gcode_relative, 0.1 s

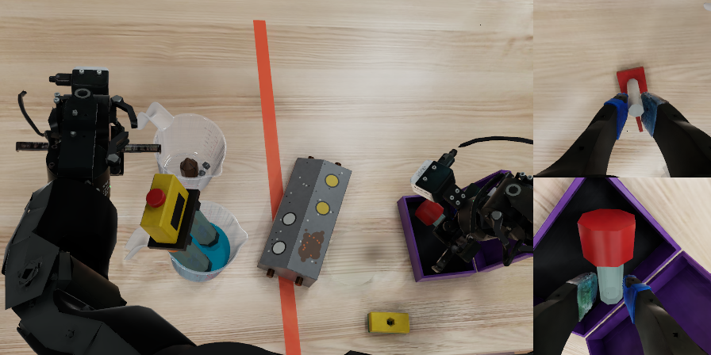R 266 -241 27, 19 -9 -98, 71 -68 20, 20. L 364 251 39, 20 0 -98, -1 -100 -1, 10. Camera 1 202 865, 37 -20 -91, -8 -98 18

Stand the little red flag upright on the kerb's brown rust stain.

T1 G91 G1 X-0.6 Y-0.1 Z-0.4 A0.0 B0.0 C-0.1 S0.0
T2 G91 G1 X2.0 Y0.3 Z2.6 A0.0 B-0.2 C0.0 S0.0
